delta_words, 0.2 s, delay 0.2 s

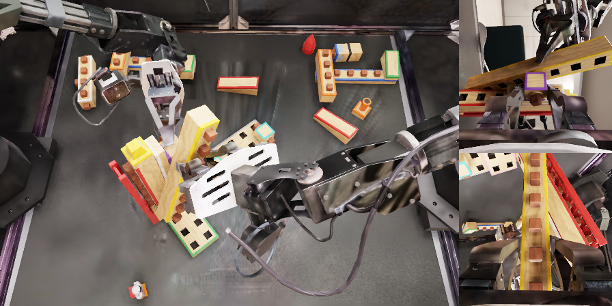R -56 490 205, -65 65 39, -72 -38 -57, 31. L -91 505 240, 14 -2 -99, 0 -100 2, 31. Camera 729, 0 91 41, 100 0 0

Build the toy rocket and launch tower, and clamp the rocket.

R left 4 near 3 tipaway 10 tipright 13 close 31 L close 31
